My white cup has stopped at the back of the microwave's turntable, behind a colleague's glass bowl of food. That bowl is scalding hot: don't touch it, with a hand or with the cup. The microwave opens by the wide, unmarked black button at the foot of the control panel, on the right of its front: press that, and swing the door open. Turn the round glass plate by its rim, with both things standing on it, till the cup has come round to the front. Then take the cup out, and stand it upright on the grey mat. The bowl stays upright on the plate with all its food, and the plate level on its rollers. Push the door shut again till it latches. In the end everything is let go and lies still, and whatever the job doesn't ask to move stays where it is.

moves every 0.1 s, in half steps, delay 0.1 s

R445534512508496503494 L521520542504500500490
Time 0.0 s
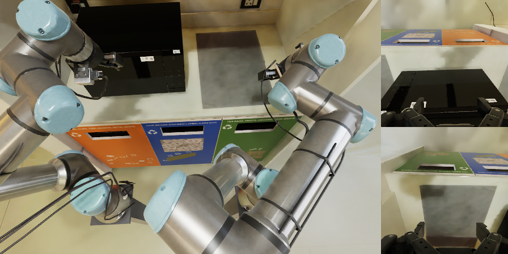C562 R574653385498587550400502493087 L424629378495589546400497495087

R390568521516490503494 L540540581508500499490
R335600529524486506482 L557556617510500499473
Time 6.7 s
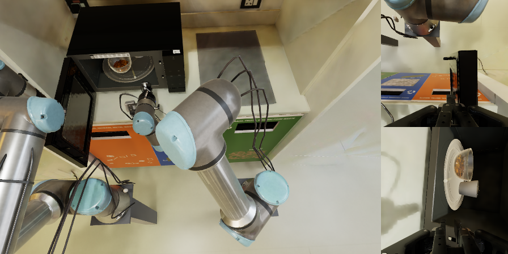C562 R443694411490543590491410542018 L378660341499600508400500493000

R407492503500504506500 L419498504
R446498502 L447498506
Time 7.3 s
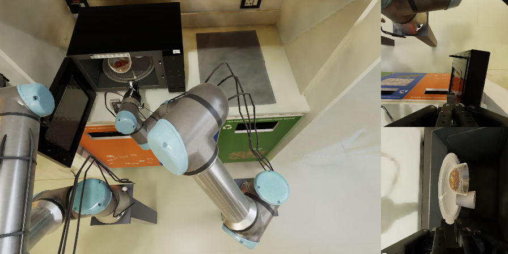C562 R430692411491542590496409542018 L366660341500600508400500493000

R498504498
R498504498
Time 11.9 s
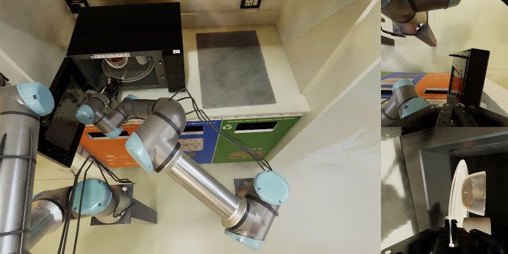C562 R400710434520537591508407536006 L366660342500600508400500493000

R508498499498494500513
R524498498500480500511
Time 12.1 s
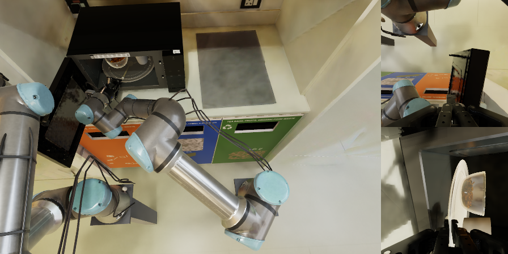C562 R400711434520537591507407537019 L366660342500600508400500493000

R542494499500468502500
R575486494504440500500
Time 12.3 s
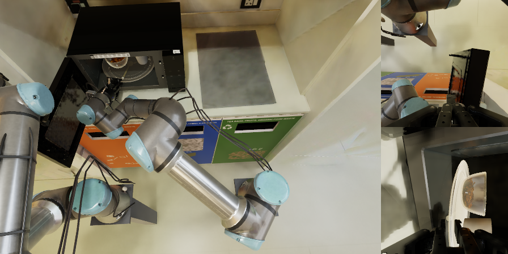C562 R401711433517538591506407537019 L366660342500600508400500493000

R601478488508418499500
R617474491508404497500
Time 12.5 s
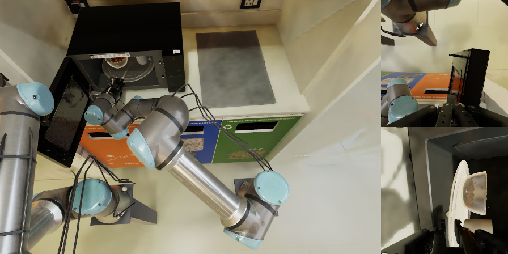C562 R406711433504538592502408538019 L366660342500600508400500493000

R623474494510398497500
R620478508508400499500
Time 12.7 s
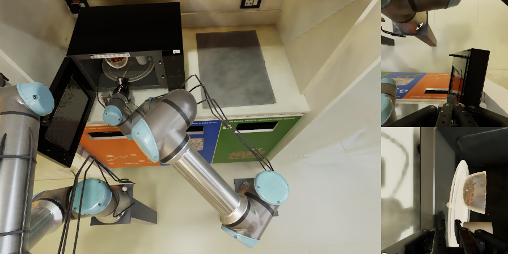C562 R413710434485537592493407537019 L366660342500600508400500493000

R613484517506404500500
R594492528502420500500
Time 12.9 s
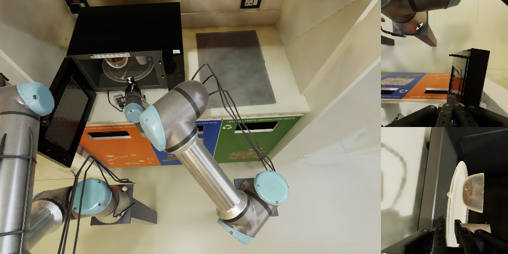C562 R420709435466537587486407534019 L366660342500600508400500493000

R576498534500434502500
R542502529498464500500
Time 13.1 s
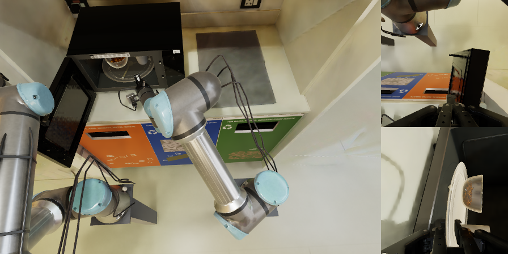C562 R425709437452536580480407531019 L366660342500600508400500493000

R514504521496488500500
R501504514
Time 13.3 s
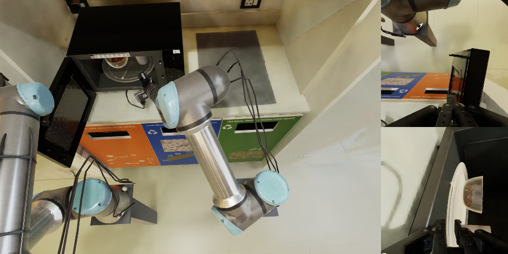C562 R428710438446537576479407530019 L366660342500600508400500493000

R495502508
R496500504
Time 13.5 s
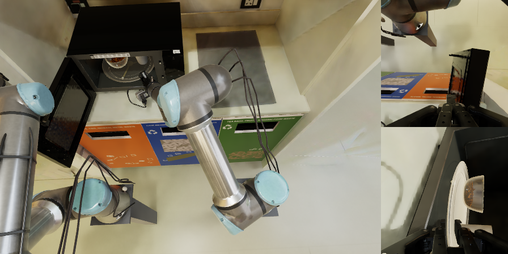C562 R428710439447538576479407531019 L366660342500600508400500493000

hold
hold
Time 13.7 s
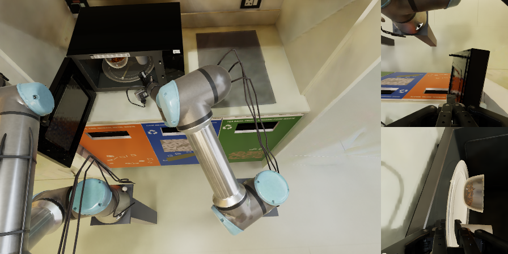C562 R427710439448538577479407531019 L366660342500600508400500493000

hold
hold
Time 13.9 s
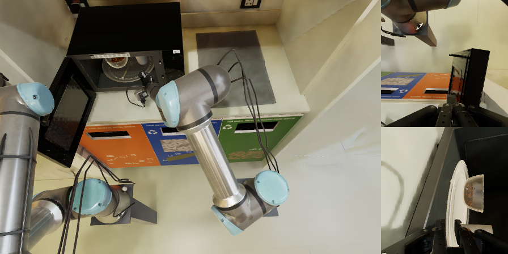C562 R427710439448538577479407531019 L366660342500600508400500493000

hold
R500504500500500500481
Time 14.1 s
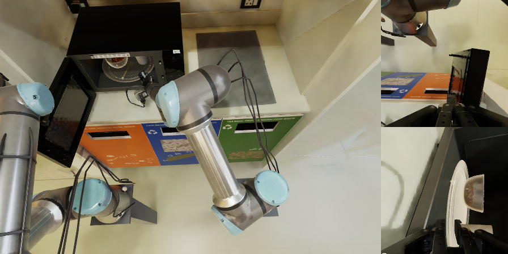C562 R427710439448538577479407531019 L366660342500600508400500493000

R498508500500502500481
R492506495500506500481
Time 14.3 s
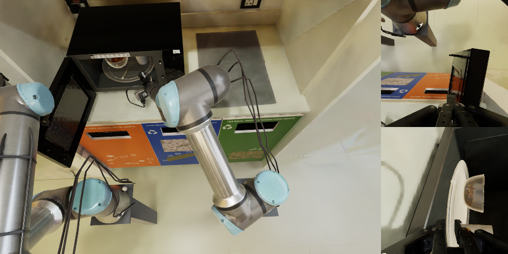C562 R427710439448538577479408531019 L366660342500600508400500493000

R487502493500512500490
R475500484502524500489
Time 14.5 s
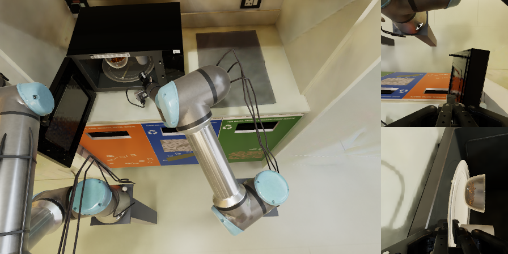C562 R427711439449538577479408532008 L366660342500600508400500493000

R464496477502536500494
R452496470502546500494
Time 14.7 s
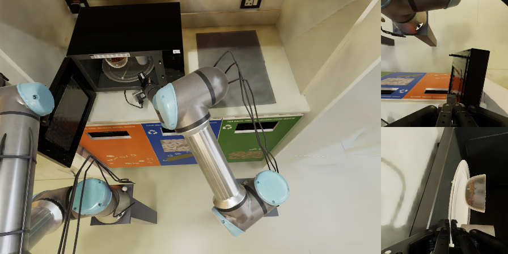C562 R425711438454538580481407533006 L366660342500600508400500493000

R445494465502552502494
R440494467502554502494
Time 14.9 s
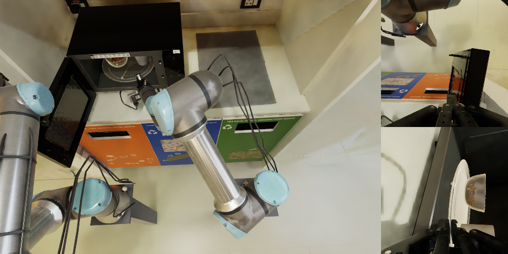C562 R422711437462538584484407534006 L366660342500600508400500493000

R438494471502552502494
R438494477502552500494
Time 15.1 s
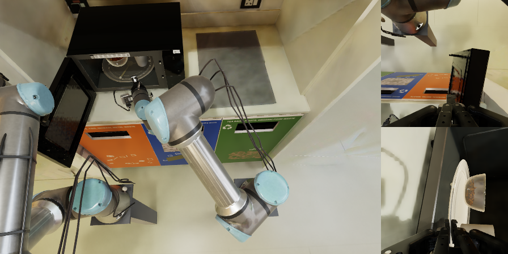C562 R419711435472538588489407536006 L366660342500600508400500493000

R437494481502550500494
R437494485502550500494
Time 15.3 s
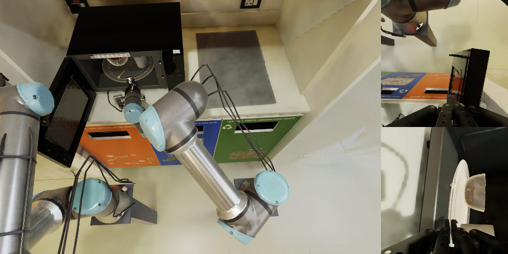C562 R415711434482537591492407537006 L366660342500600508400500493000

R437494489502550500494
R438494493502550500494
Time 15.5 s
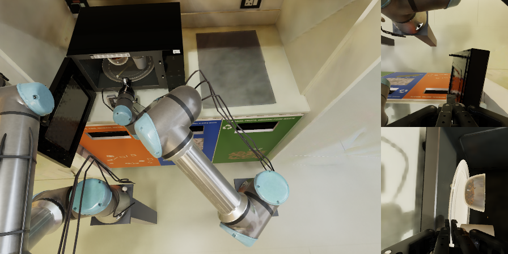C562 R411711433491537592496407537006 L366660342499600508400500493000

R438494497502550500494
R442494501502548500494
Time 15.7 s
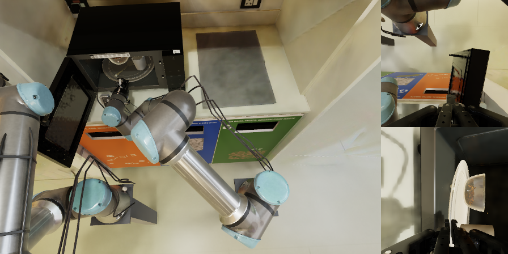C562 R407711433501537593500407537006 L366660342499600508400500493000

R446494504502546500494
R455496506502536500494
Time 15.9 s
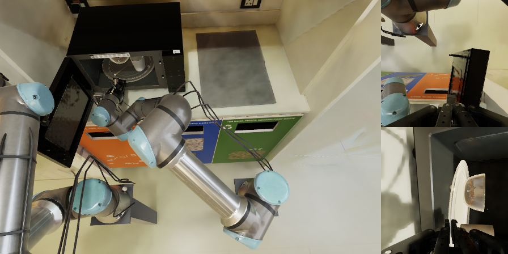C562 R404711433511537592504407537006 L366660342499600508400500493000

R467498507500528500494
R481498507500516500514
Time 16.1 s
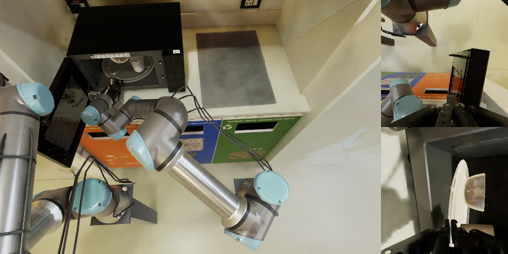C562 R401711433518537591507407536006 L366660342499600508400500493000

R494500505498506500513
R504498502498498500513
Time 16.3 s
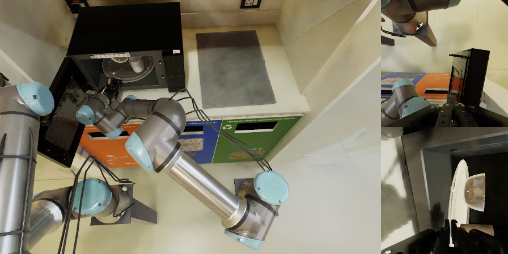C562 R400711434521537591508407536006 L366660342499600508400500493000

R508496501500494500513
R526496500500480500510
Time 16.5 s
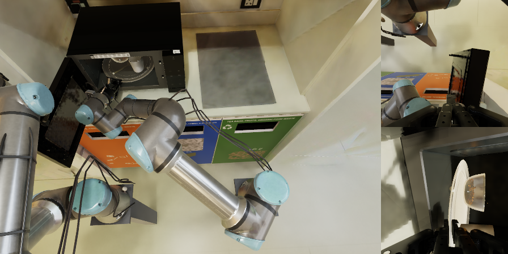C562 R400711433520537591507407537019 L366660342499600508400500493000

R542494499500468502500
R573486494504440500500
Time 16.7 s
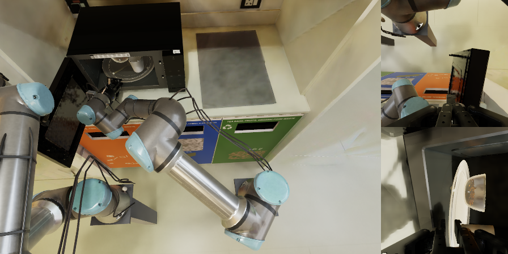C562 R401711433518538591506407537019 L366660342499600508400500493000

R599476488508418499500
R615474493508404497500
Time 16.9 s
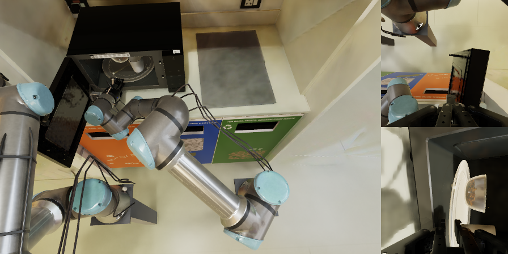C562 R405711433508538592503408538019 L366660342499600508400500493000

R623472496510398497500
R618476507508400499500
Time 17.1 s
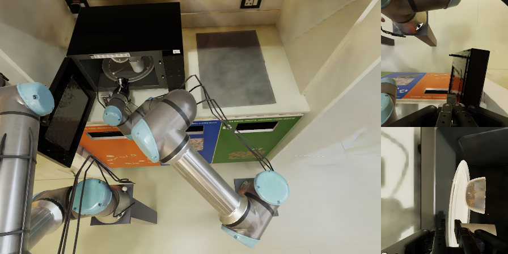C562 R413710434485537592493407537018 L366660342499600508400500493000

R613484519504404500500
R592490529502420500500
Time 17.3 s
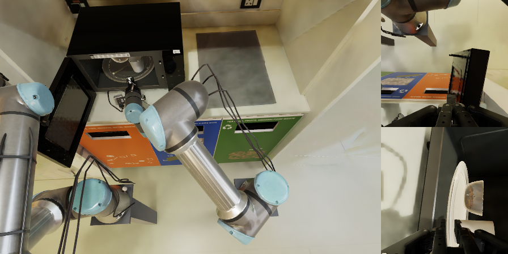C562 R420709435466536587486407534018 L366660342499600508400500493000

R575496536500434502500
R542500529498464502500
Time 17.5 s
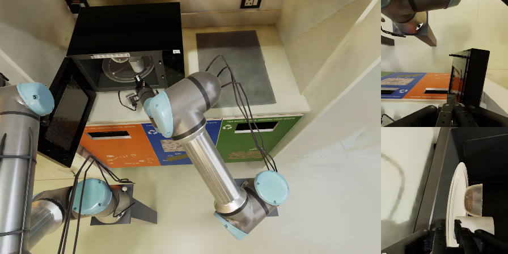C562 R425709437452537580480407531018 L366660342499600508400500493000

R514504523496488500500
R501504514
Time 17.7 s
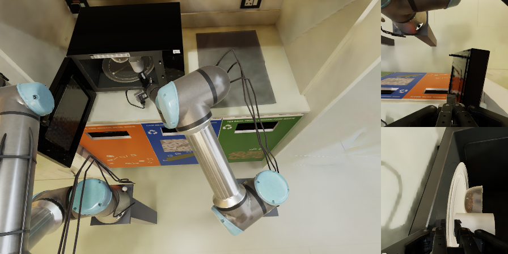C562 R427710438447537577479407530018 L366660342499600508400500493000

R495502508
R496500504
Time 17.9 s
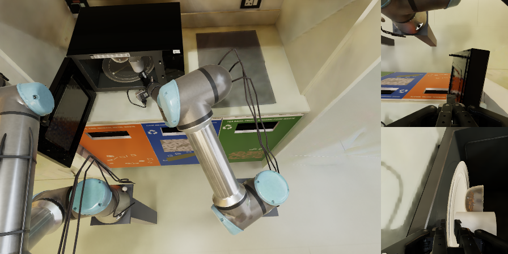C562 R427710439447538576479407531018 L366660342499600508400500493000

hold
hold
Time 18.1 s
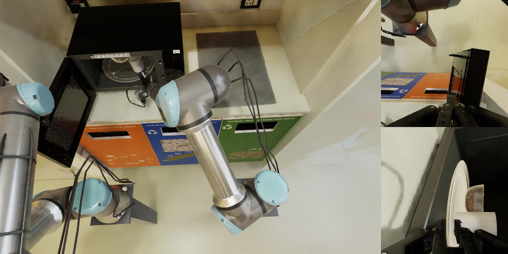C562 R427710439448538577479407531018 L366660342499600508400500493000

hold
hold
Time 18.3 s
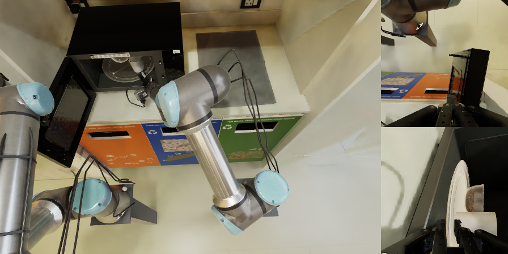C562 R427710439448538577479408531018 L366660342499600508400500493000

hold
hold
R500502500502500500481
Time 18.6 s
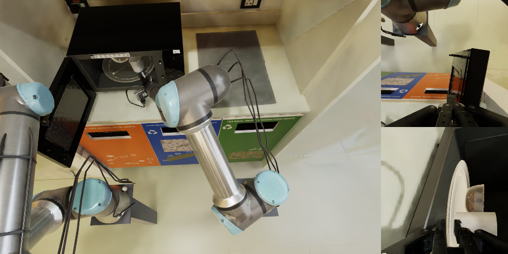C562 R427710439448538577479408531018 L366660342499600508400500493000

R498506500502502500481
R492506497502506500481
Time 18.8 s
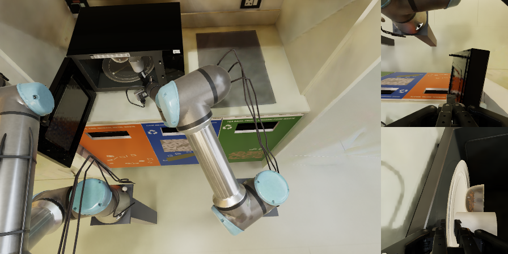C562 R427710439448538577479407531018 L366660342499600508400500493000

R487502493500512500490
R475500484500524502489
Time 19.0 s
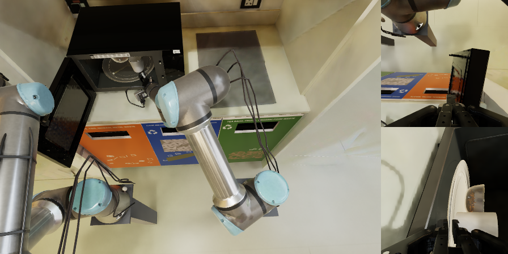C562 R427711439449538578479407531006 L366660342499600508400500493000

R464498477500536502494
R452496470500546502494
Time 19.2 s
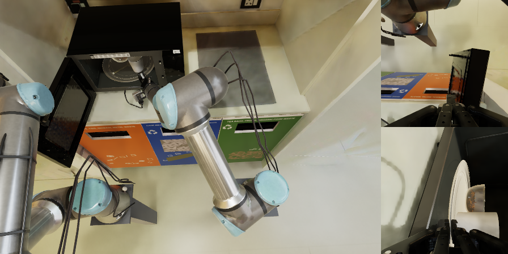C562 R425711438454538580481407533006 L366660342499600508400500493000

R445494465502552500494
R440494469502554500494
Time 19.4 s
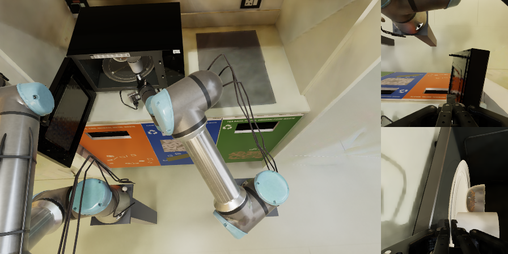C562 R422711437462538584484407534006 L366660342499600508400500493000

R440494473502554500494
R440494477502552500494
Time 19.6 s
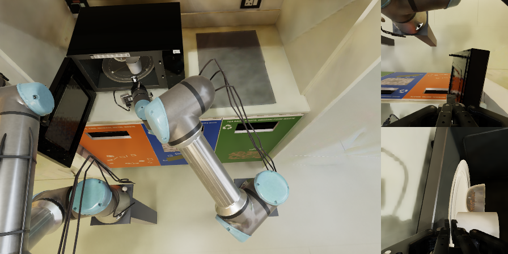C562 R418711435472538588488407536006 L366660342499600508400500493000

R439494481502552500494
R439494487502550500494
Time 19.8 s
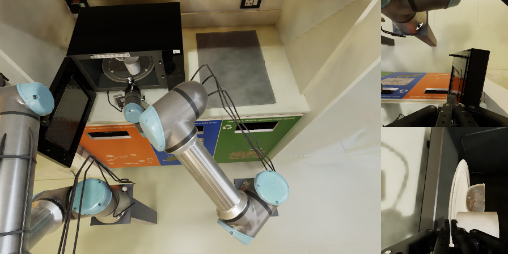C562 R415711434482537591492407537006 L366660342499600508400500493000

R439494491502550500494
R438494495502550500494
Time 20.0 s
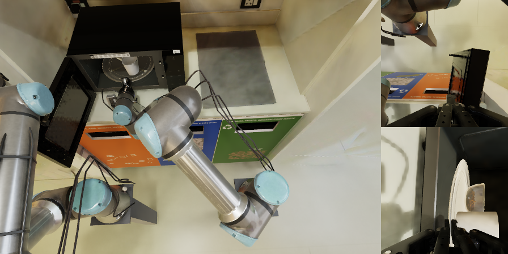C562 R411711433491537592496407537006 L366660342499600508400500493000

R438494497502550500494
R442494501502548500494
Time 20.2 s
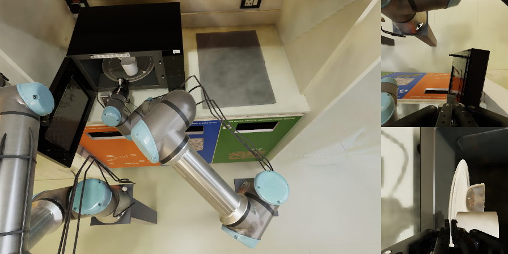C562 R408711433499537593499407537006 L366660342499600508400500493000

R446494504502546500494
R457496507502536500494
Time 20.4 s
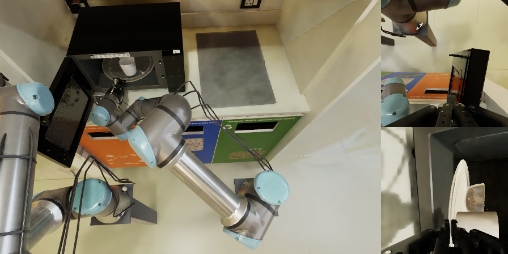C562 R404711433511537592504407537006 L366660342500600508400500493000

R467498507500528500494
R481498507500516500514
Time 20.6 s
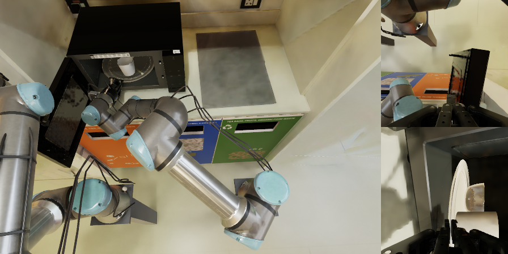C562 R401710434518537591507407536006 L366660342500600508400500493000

R494500505500506500513
R499498492498500500513
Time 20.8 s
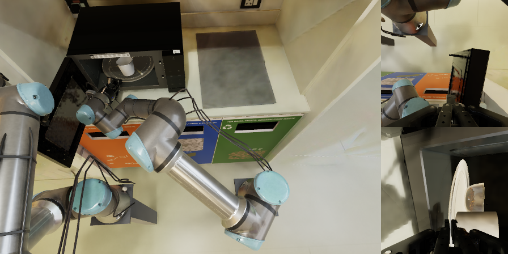C562 R400710434520537591508407536006 L366660342500600508400500493000

R499494482498496498513
R504488454497482482511
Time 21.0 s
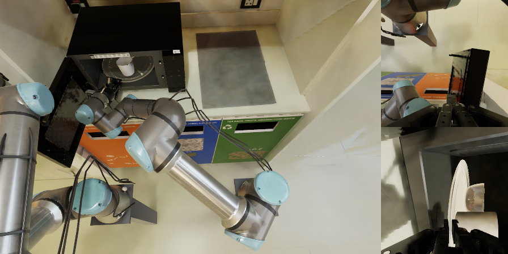C562 R400711434520537591507407536014 L366660342500600508400500493000

R507480432495468467500
R524468432495446437507
